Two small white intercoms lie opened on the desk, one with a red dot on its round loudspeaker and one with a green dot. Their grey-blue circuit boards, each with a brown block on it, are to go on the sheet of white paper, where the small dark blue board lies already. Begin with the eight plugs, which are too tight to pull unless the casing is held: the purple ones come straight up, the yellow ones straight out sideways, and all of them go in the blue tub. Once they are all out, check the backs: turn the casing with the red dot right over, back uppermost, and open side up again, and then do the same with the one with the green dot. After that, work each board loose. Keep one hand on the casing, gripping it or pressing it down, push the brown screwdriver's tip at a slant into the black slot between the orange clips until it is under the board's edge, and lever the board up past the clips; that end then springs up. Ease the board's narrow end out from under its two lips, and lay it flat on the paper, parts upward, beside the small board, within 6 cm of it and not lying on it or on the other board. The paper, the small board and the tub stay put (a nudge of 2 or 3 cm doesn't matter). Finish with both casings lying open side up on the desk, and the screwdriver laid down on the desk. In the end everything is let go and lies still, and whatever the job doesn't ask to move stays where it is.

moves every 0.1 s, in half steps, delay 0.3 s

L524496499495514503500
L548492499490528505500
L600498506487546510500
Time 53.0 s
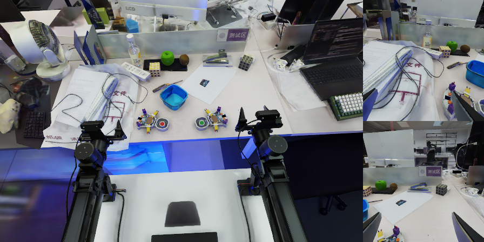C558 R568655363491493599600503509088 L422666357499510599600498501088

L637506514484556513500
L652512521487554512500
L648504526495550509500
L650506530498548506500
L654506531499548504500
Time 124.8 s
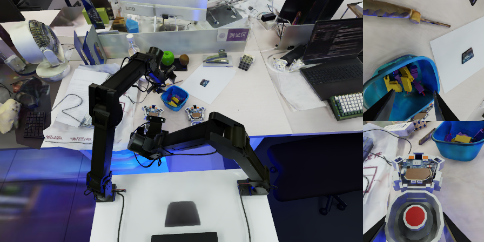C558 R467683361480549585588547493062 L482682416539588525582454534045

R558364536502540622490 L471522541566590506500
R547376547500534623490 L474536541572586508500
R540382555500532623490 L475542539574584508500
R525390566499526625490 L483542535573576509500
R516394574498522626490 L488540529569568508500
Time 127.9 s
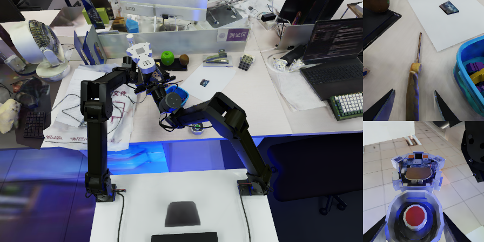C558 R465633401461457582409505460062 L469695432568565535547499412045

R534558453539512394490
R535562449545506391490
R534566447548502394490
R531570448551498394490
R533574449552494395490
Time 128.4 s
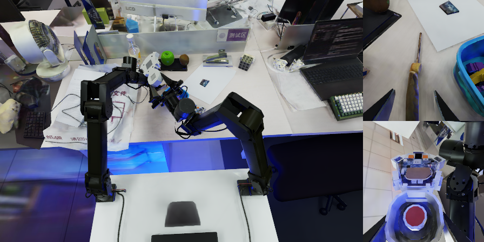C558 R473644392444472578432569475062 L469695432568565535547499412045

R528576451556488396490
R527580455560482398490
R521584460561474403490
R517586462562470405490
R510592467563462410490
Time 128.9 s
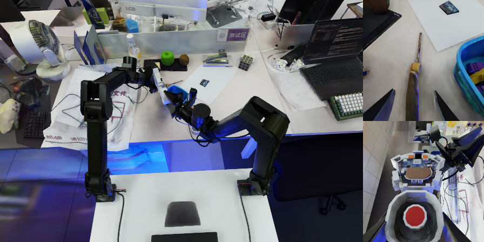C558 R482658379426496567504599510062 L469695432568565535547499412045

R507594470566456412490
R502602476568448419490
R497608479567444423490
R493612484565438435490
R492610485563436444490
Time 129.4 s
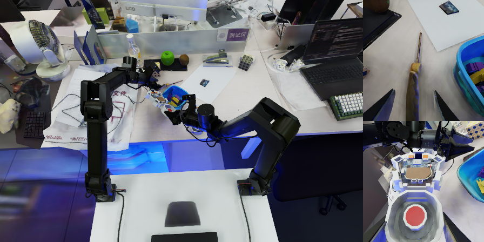C558 R484675371415523548551561561062 L469695432568565535547499412045

R495598488546448461490
R496580489532462475490
R499558492516480487490
R501542493505490494490
R501522496
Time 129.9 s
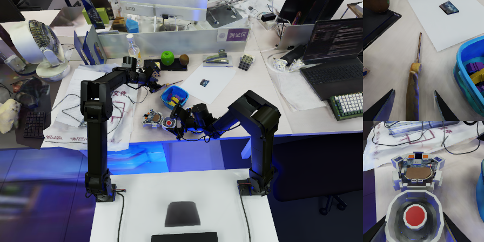C558 R482699369414544525529503596062 L469695432568565535547499412045

R501512496
R502510494
R502510494
R504512493
R502510494
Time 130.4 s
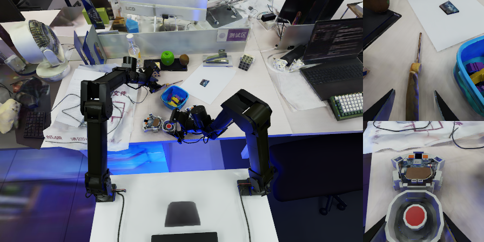C558 R482703369414545524527500596062 L469695432568565535547499412045

R502508494
R503508497
R503506497
R503506497
R503506497
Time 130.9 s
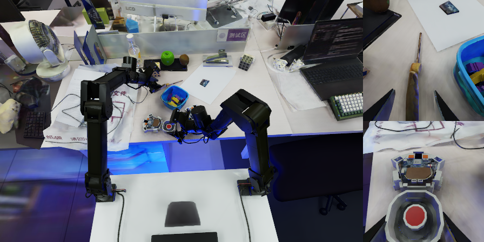C558 R482703369413544523525500597062 L469695432568565535547499412045

R503506497
R503506497
R503506497
R503506497
R503506497
R503506497
R503506497
R501504498
R501504498
R501504498
R501504498
R501504498
R501502498498500499526
R501498498498500499526
R514482499495514496522
R527462505494530495505
R566448509488560487500
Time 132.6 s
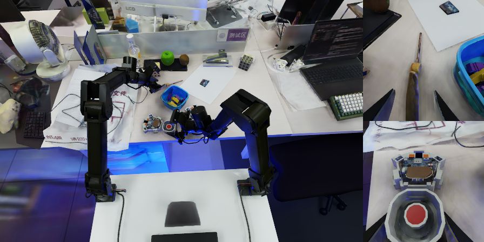C558 R483704368414546521524501597074 L469695432568565535547499412045

R595438505483582483500
R620444504488600487500
R634456503493608489500
R628472506505604497500
R614478510516598503500
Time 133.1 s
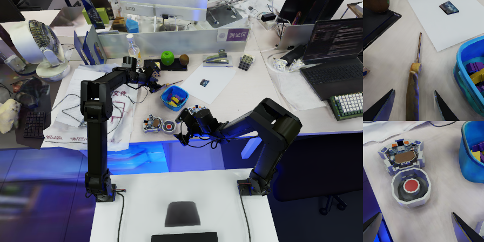C558 R498697364434560544559505581087 L469695432568565535547499412045

R575490516518572507500
R542492522519550511500
R512488520514526512500
R497480519511514512500
R491476516511508512500
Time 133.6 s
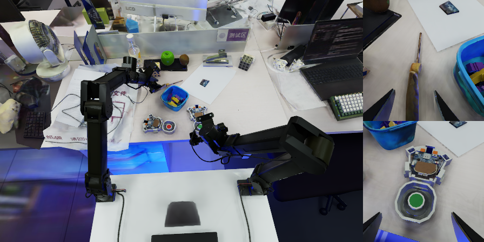C558 R523696362481562576596496528087 L469695432568565535547499412045

R489476517509506511500
R490476515509504511500
R490478515508504509500
R492482512506504508500
R496488507503502505500
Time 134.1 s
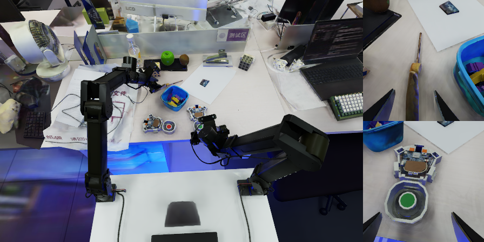C558 R525697363485560579598497521087 L469695432568565535547499412045

R499494504
R499496502
hold
hold
hold
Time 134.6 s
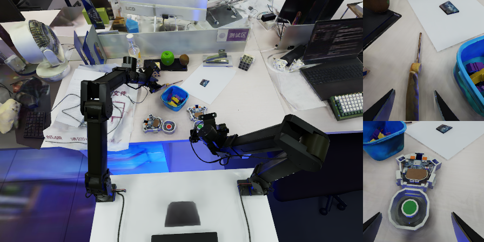C558 R524695365484557581598500519087 L469695432568565535547499412045

hold
R490510502500506500500
R481520507499512502500
R483530511499518502500
R487534515500520503500
R494532516502512501500
R497530516502506501500
R500516513
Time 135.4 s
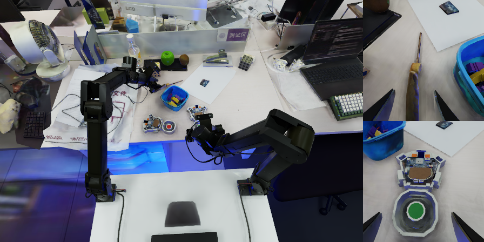C558 R520699367491558581599500511087 L469695432568565535547499412045

R500506506
hold
hold
hold
hold
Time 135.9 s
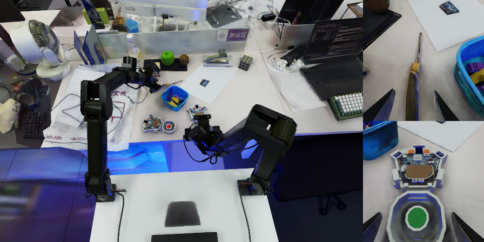C558 R520703369492557582600502508087 L469695432568565535547499412045

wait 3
R501500498500500500460 L500512506500498500500
R500500500500500500460 L501524511500496500500
R500500500500500500460 L502536513
R500500500500500500460 L505540512499494502500
R500500500500500500460 L509536511
R500500500500500500460 L511532509
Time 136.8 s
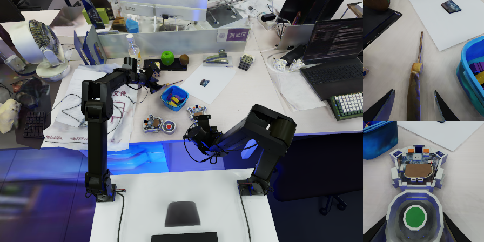C558 R520703369492557582600501509062 L469697433568564536548499412045

R504478501504488493490 L506522505
R510456501509476484490 L500510503
R525412505527454462490 L499502504
R533382510542438447490
R541366514561436434490
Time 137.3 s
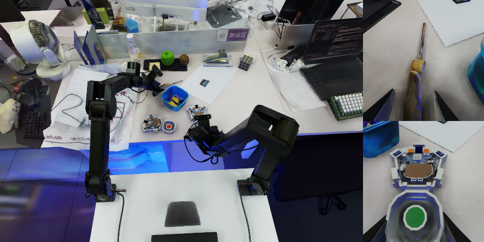C558 R521702368490557581599498513062 L471704434567565537549498413045

R539364512569440427490
R538370511576452423490
R536372510580460421490
R536376507582472418490
R536376507585478418490
